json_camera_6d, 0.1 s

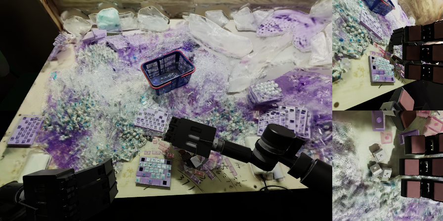R 50 155 620, -71 63 31, -35 -70 62, 21, tips -22 93 159, -28 109 139, -40 132 118, -38 151 93. L -165 229 406, 74 67 10, -67 74 -6, 31, tips -19 -100 155, -32 -131 149, -39 -149 123, -38 -168 97. Camera 619, 2 -53 -85
{"right": {"position": [0.050, 0.155, 0.620], "rotation": [-0.609, -0.333, -0.720, -0.354, -0.697, 0.623], "gripper": 0.021, "thumb": [-0.022, 0.093, 0.159], "index": [-0.028, 0.109, 0.139], "middle": [-0.040, 0.132, 0.118], "ring": [-0.038, 0.151, 0.093]}, "left": {"position": [-0.165, 0.229, 0.406], "rotation": [0.114, 0.020, -0.993, -0.668, 0.741, -0.062], "gripper": 0.031, "thumb": [-0.019, -0.100, 0.155], "index": [-0.032, -0.131, 0.149], "middle": [-0.039, -0.149, 0.123], "ring": [-0.038, -0.168, 0.097]}}

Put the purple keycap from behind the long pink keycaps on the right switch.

{"right": {"position": [0.050, 0.152, 0.616], "rotation": [-0.609, -0.334, -0.720, -0.353, -0.698, 0.623], "gripper": 0.020, "thumb": [-0.022, 0.093, 0.159], "index": [-0.029, 0.110, 0.139], "middle": [-0.040, 0.132, 0.118], "ring": [-0.038, 0.151, 0.093]}, "left": {"position": [-0.165, 0.230, 0.406], "rotation": [0.114, 0.020, -0.993, -0.668, 0.742, -0.062], "gripper": 0.030, "thumb": [-0.020, -0.100, 0.156], "index": [-0.032, -0.131, 0.149], "middle": [-0.039, -0.148, 0.123], "ring": [-0.038, -0.167, 0.097]}}
